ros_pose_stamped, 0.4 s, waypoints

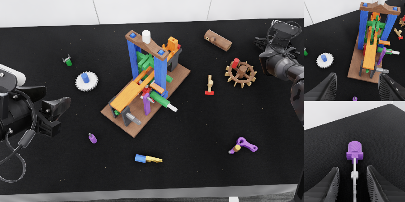R 579 -444 13, 74 -46 -49, -52 -85 1, 32. L 233 183 295, 67 -39 -63, -48 -88 2, 50. Camera 2 -3 704, 47 0 -88, -4 -100 -2
right_pose: {position: {x: 0.5788, y: -0.4441, z: 0.0129}, orientation: {x: 0.831, y: -0.231, z: 0.486, w: 0.142}}
right_gripper: {position: 0.0321}
left_pose: {position: {x: 0.2331, y: 0.1832, z: 0.2948}, orientation: {x: 0.875, y: -0.220, z: 0.414, w: 0.116}}
left_gripper: {position: 0.0505}

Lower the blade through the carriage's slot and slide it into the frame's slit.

right_pose: {position: {x: 0.5784, y: -0.4447, z: 0.0126}, orientation: {x: 0.830, y: -0.237, z: 0.486, w: 0.136}}
right_gripper: {position: 0.0000}
left_pose: {position: {x: 0.2333, y: 0.1836, z: 0.2947}, orientation: {x: 0.875, y: -0.221, z: 0.414, w: 0.118}}
left_gripper: {position: 0.0509}
